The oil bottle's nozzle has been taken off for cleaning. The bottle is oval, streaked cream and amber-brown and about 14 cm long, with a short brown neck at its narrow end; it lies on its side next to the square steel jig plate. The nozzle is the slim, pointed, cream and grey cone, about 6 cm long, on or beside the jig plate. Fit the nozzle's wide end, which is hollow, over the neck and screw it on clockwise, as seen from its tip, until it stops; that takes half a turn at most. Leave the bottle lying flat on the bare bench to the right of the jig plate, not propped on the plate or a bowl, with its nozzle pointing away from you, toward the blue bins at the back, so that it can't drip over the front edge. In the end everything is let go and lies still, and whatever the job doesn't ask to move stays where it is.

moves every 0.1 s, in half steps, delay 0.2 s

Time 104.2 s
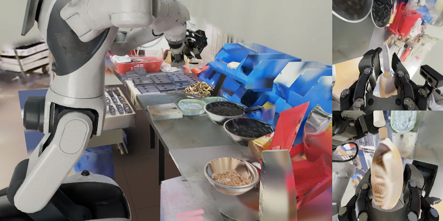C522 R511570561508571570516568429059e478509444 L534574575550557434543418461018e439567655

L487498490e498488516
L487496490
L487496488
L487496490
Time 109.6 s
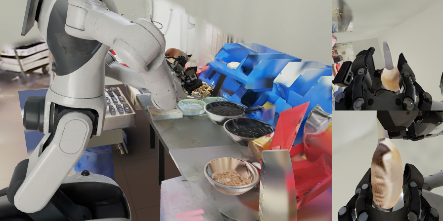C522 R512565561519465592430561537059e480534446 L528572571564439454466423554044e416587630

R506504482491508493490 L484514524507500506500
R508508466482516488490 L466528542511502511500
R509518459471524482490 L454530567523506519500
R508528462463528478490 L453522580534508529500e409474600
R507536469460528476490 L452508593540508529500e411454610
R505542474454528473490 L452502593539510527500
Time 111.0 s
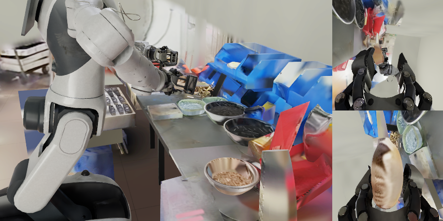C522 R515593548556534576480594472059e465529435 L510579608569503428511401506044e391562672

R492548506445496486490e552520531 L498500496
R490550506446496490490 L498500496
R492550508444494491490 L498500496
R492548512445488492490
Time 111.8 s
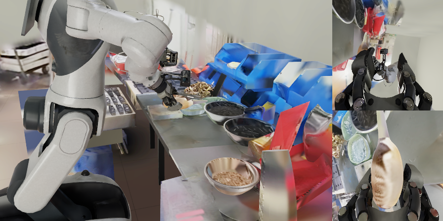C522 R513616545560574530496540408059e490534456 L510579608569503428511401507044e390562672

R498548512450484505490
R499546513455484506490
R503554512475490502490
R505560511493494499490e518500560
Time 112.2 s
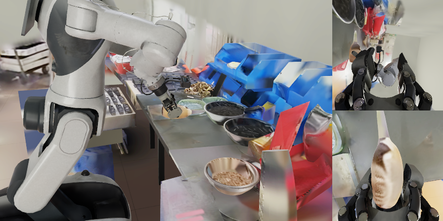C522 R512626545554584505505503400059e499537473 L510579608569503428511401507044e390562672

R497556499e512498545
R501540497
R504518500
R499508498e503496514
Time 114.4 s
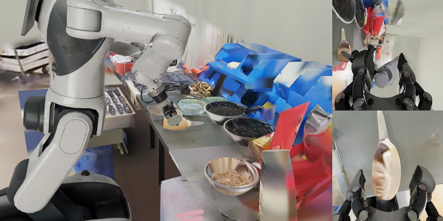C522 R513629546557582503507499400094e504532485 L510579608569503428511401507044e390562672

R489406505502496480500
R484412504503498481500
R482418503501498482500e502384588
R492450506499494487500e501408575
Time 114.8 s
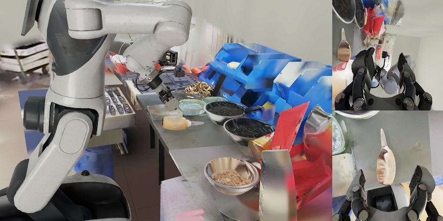C522 R510611545567574504505500400094e505521489 L510579608569503428511401507044e390562672

R503478507497492493500
hold
hold
hold
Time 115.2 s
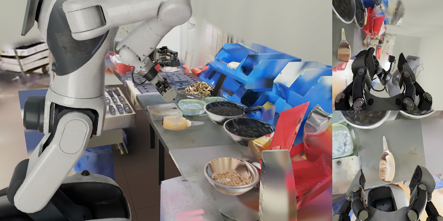C522 R509604546571570505507500400094e506511497 L510579608569503428511401507044e390562672

hold
hold
hold
hold
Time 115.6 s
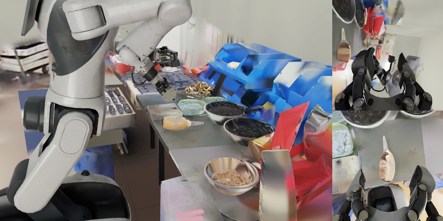C522 R508605546571570505507500400094e506510498 L510579608569503428511401507044e390562672

hold
hold
hold
hold
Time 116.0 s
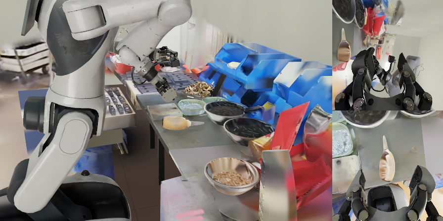C522 R508605546571570505507500400094e506510498 L510579608569503428511401507044e390562672

hold
hold
hold
hold
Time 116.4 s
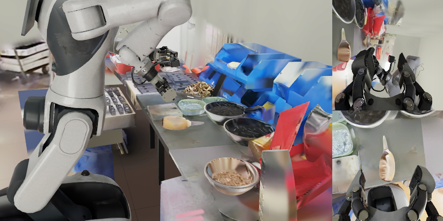C522 R508605546571570505507500400094e506510498 L510579608569503428511401507044e390562672

done
